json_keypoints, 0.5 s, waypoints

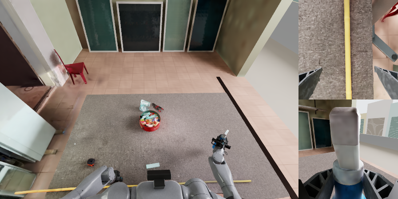R 444 -609 277, 80 -60 -7, -59 -80 3, 31. L 151 282 100, -1 -21 -98, -100 1 0, 82. Camera -112 58 1326, 69 -3 -72, -3 -100 1
{"right": {"points": [348.3, -537.5, 284.7, 459.5, -588.6, 276.0, 429.4, -629.3, 277.7]}, "left": {"points": [151.9, 306.5, 217.9, 100.3, 282.3, 100.7, 202.3, 281.5, 100.3]}}

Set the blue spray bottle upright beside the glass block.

{"right": {"points": [279.9, -299.0, 224.9, 394.7, -265.8, 210.4, 398.7, -285.3, 211.7]}, "left": {"points": [152.0, 306.5, 218.0, 100.3, 282.3, 100.7, 202.5, 281.5, 100.4]}}
